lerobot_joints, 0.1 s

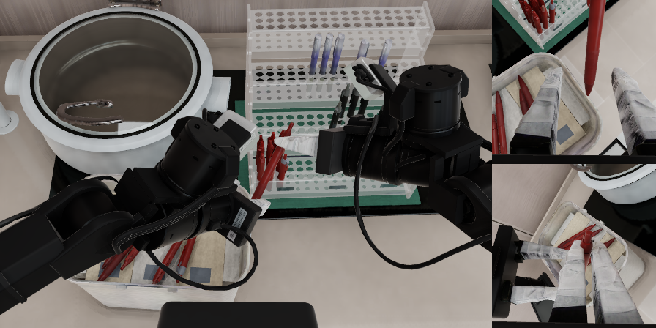R joints 27 96 -92 18 33 26, 358 -59 314, 39 84 -37, 53 -53 -66, 9. L joints -55 107 -112 45 10 -10, 307 -13 270, 51 -50 -70, -63 -77 9, 43. Camera -1 -4 854, 52 -1 -86, 0 -100 2
{"right_j1.pos": 27.4, "right_j2.pos": 95.7, "right_j3.pos": -91.6, "right_j4.pos": 17.5, "right_j5.pos": 33.2, "right_j6.pos": 25.9, "right_grip.pos": 9, "left_j1.pos": -54.5, "left_j2.pos": 106.7, "left_j3.pos": -112.2, "left_j4.pos": 44.5, "left_j5.pos": 10.0, "left_j6.pos": -10.4, "left_grip.pos": 43}

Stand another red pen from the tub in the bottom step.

{"right_j1.pos": 24.6, "right_j2.pos": 96.5, "right_j3.pos": -88.7, "right_j4.pos": 13.6, "right_j5.pos": 33.4, "right_j6.pos": 17.7, "right_grip.pos": 0, "left_j1.pos": -51.0, "left_j2.pos": 107.6, "left_j3.pos": -119.4, "left_j4.pos": 60.8, "left_j5.pos": 9.5, "left_j6.pos": -12.9, "left_grip.pos": 46}
